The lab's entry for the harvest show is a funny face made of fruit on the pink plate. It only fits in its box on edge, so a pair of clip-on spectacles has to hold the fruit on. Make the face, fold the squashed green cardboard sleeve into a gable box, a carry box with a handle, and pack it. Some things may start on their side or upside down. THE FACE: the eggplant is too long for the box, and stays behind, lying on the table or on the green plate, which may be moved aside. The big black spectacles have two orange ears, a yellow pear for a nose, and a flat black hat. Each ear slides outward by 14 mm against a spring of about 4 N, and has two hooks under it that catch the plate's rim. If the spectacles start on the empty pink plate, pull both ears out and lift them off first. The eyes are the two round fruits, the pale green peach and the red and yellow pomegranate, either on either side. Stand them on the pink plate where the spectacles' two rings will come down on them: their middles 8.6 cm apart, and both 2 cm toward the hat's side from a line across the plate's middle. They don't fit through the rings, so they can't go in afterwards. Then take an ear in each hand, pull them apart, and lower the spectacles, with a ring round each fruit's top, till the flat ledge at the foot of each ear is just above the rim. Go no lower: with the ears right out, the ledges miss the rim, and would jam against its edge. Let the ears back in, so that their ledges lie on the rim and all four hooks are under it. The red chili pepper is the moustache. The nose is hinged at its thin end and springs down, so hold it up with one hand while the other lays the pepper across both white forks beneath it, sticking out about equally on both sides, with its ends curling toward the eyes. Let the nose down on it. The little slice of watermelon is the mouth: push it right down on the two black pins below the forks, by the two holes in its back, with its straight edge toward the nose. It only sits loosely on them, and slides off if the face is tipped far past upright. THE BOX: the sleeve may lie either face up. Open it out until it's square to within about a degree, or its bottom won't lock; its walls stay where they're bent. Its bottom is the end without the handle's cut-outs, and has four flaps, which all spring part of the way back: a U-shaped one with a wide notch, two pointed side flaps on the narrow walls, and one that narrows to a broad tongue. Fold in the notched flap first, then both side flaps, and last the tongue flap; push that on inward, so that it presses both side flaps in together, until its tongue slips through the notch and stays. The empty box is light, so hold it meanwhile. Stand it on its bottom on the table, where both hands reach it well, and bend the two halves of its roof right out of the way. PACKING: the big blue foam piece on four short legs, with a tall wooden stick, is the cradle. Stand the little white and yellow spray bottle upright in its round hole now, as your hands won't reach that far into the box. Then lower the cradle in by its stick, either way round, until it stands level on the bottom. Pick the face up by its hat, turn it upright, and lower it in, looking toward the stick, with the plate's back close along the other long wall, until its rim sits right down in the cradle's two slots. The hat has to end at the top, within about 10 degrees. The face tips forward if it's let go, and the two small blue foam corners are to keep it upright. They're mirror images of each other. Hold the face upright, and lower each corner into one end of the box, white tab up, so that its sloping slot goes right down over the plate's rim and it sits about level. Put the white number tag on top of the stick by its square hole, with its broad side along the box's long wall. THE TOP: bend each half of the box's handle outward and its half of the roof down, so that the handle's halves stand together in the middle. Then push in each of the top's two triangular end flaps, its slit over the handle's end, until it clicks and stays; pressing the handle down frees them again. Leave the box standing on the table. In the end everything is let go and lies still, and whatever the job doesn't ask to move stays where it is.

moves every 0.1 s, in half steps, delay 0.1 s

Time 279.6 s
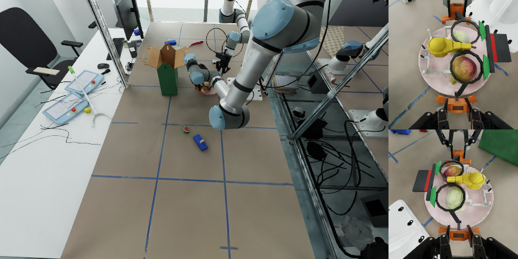C556 R558733545472592472433502575039 L516735507522595520566501425039

R498488502494500503490 L498478498494500503490
R499480504493500505490 L498466500493500505490
R499476504493500505490 L500458500493500505490
R499462504495500505490 L500450500494500503490
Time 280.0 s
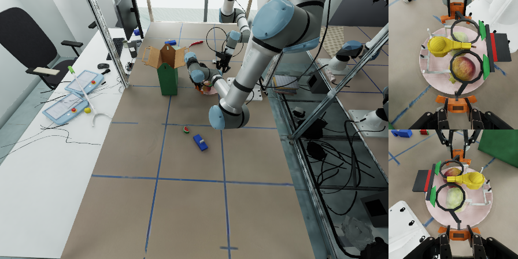C556 R558731545471591471433503574039 L515733507521596518566500425039

R498452502 L500442500
R496442501 L502436502
R494434497 L505430503
R489430493 L509426507
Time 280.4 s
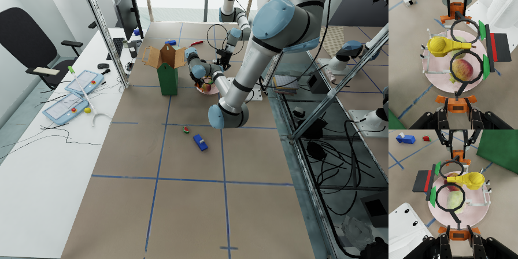C556 R558726545470590469433504574039 L516726507520597517566499425039

R487426492 L511424509
R483424490 L514422510
R482422488 L516420512
R485440492 L511438509
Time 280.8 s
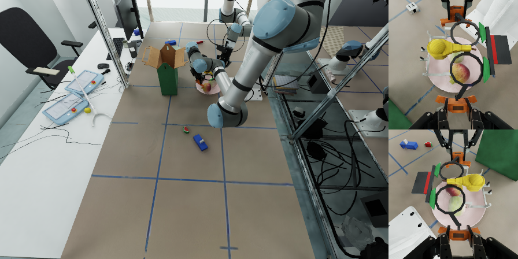C556 R557717544470590469433504574039 L517717508520597516566499425039

R489458495 L509458507
R492476497500502500523 L505476503
R494488501500502500523 L502488502
R494494501500502500523 L500494500
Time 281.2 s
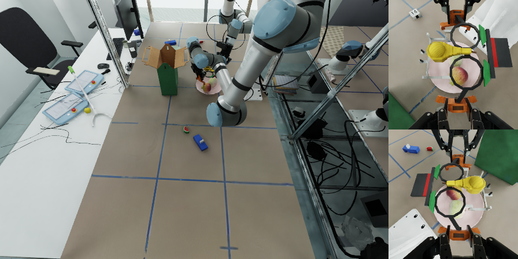C556 R556711543470590469433504574039 L518712509520597516566499425039

R494498501500502502523
R496500501500500502523
R496500501500500502508
hold
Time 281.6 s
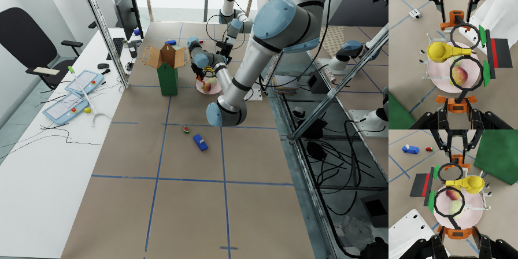C556 R556711543470590469434503575062 L518711509520597516566499425039

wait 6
R505490503
R507480507
R510472511
R512466511
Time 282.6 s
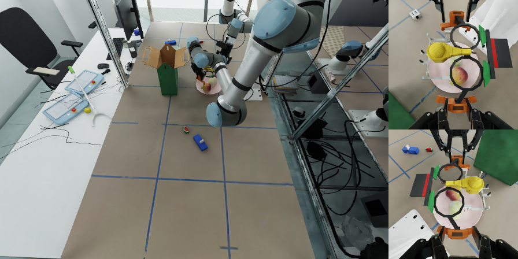C556 R556710544469590469433503575062 L518711509520597516566499425039

R512466513
R512468511
R510472511
R507474509
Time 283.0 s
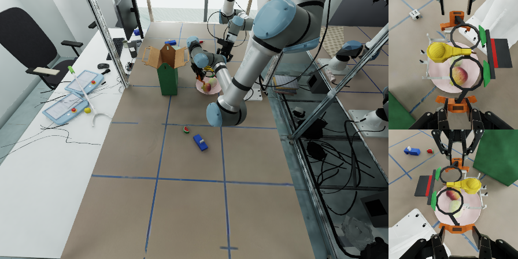C556 R557706545469590469433503574062 L518711509520597516566499425039

R507476509
R507478507
R507480507
R507480507
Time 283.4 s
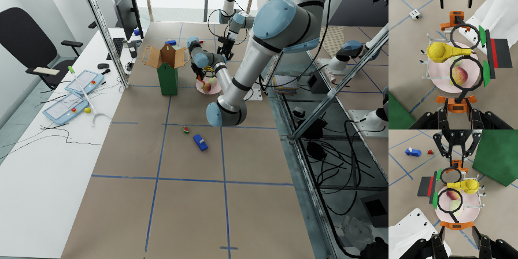C556 R558703546469590469433503574062 L518711509520597516566499425039

R505482507
R505484505
R505486505
R505486505
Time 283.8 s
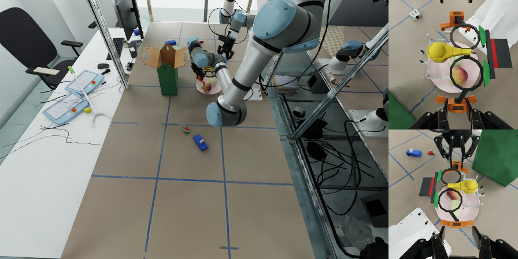C556 R558701547469590469433503574062 L518711509520597516566499425039

R505488503
R503488504
R503490504
R503490504
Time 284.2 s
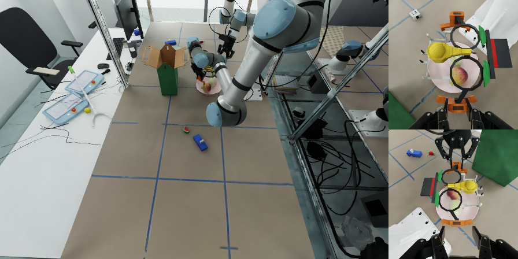C556 R559700547469590469433503574062 L518711509520597516566499425039

R503490504
R503492504
R503492504
R503492504
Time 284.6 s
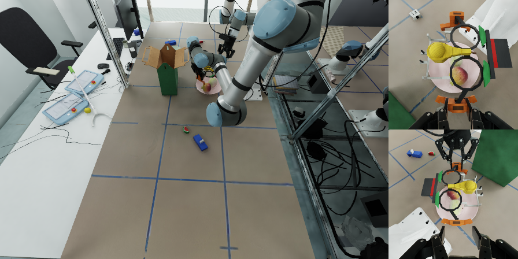C556 R559699547469590469433503574062 L518711509520597516566499425039

R503492504
R503490504
R503490504
R503492504
